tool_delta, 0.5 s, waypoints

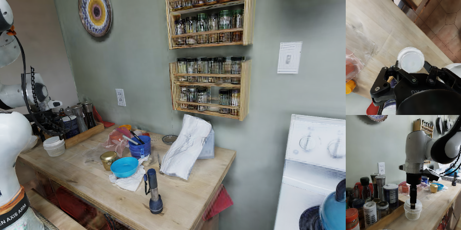R -655 433 904, 1 100 0, -100 1 -7, 86. Camera 508, -3 35 94, 100 8 0

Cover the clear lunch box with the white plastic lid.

R502503501499500500460
